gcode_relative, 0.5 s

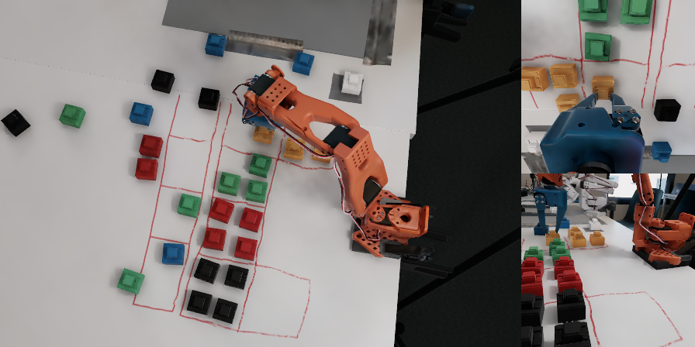R 203 -132 37, -1 -2 -100, 100 -5 -1, 16. Camera 150 212 896, 4 -29 -96, -99 -15 0

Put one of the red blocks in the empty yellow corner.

G91 G1 X-1.5 Y18.0 Z22.5 A-0.1 B0.0 C-0.7 S26.6
